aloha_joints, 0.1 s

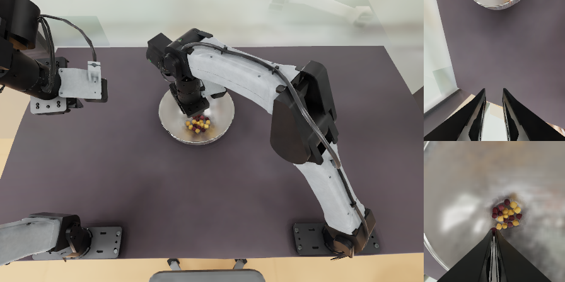R joints 48 137 124 -70 5 108, 344 47 69, 15 3 -99, -86 -50 -15, 7. L joints -5 74 74 -68 0 81, 282 285 209, 37 -3 -93, -93 -7 -37, 29. Camera -33 -2 617, 45 -2 -89, -2 -100 1
[-0.092, 1.295, 1.284, -1.180, -0.005, 1.414, 0.30, 0.831, 2.385, 2.170, -1.226, 0.092, 1.879, 0.07]

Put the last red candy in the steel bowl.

[-0.092, 1.295, 1.284, -1.180, -0.005, 1.414, 0.31, 0.839, 2.434, 2.173, -1.204, 0.096, 1.886, 0.07]
